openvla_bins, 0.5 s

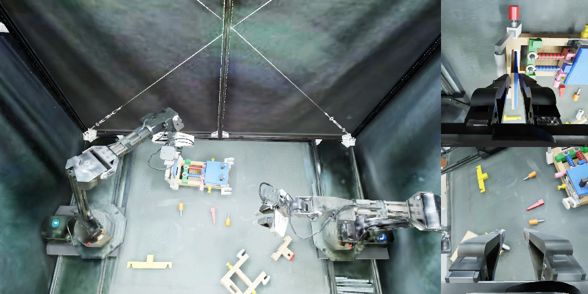R 122 239 1010, -74 29 61, 25 -72 65, 25. L -179 30 1194, -6 66 75, 100 9 0, 11. Camera 1236, 3 -44 -90

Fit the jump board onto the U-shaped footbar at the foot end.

128 128 128 128 128 128 106 128 131 134 128 128 128 0
